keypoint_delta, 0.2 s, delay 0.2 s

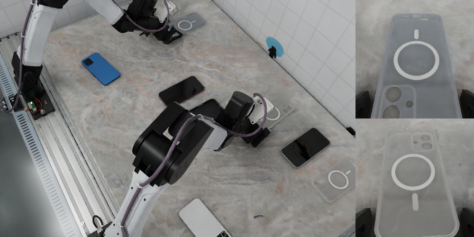R 253 819 505, 68 56 47, 56 1 -83, 88. L -13 819 919, 70 55 45, 54 0 -84, 88. Camera 832, 0 85 53, 100 0 0

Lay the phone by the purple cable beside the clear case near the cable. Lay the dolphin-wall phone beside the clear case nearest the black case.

R476449473458535493492513509 L469447481494511517457531498
